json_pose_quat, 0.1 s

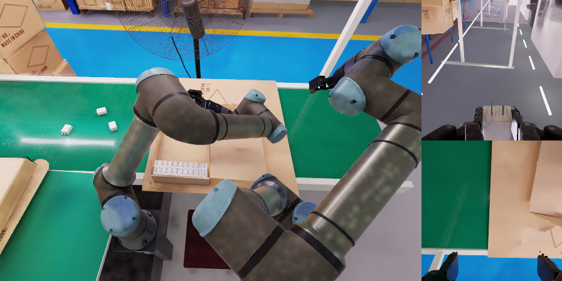R 378 -359 417, 49 2 -87, -3 100 0, 88. L 408 149 342, 5 87 49, -100 7 -1, 34. Camera -193 14 945, 56 1 -83, 3 -100 1
{"right": {"position": [0.378, -0.359, 0.417], "rotation": [0.252, -0.012, 0.968, 0.005], "gripper": 0.088}, "left": {"position": [0.408, 0.149, 0.342], "rotation": [0.631, -0.350, 0.367, 0.587], "gripper": 0.034}}

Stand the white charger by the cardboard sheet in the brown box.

{"left": {"position": [0.409, 0.148, 0.344], "rotation": [0.637, -0.339, 0.372, 0.584], "gripper": 0.024}}
